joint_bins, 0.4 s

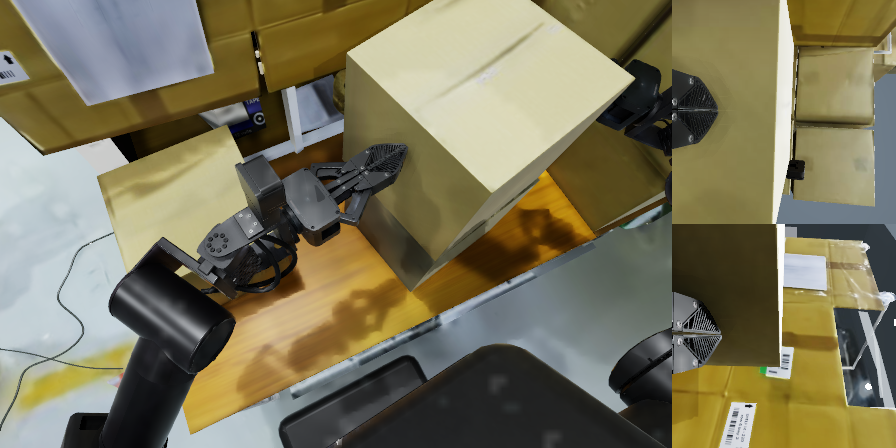R joints 17 -39 -44 -104 -50 12 62, 436 -438 443, 77 63 9, 63 -78 2, 0. L joints -30 25 -38 -126 45 35 -23, 377 -165 447, 15 -99 0, -99 -15 3, 0. Camera 162 25 896, 34 -16 -93, -42 -91 0

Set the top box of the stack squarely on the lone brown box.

128 124 125 123 124 133 129 0 123 125 131 125 135 136 132 0
